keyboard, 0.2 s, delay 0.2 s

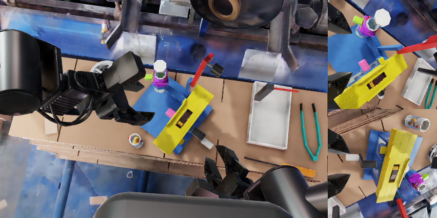R 132 727 64, -12 74 66, 52 -52 68, 37. L -48 694 197, 52 84 17, 36 -4 -93, 72. Camera 773, 0 97 25, 100 0 0

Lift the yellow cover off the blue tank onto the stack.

L> d16 r3 s9 k1 q6 j2
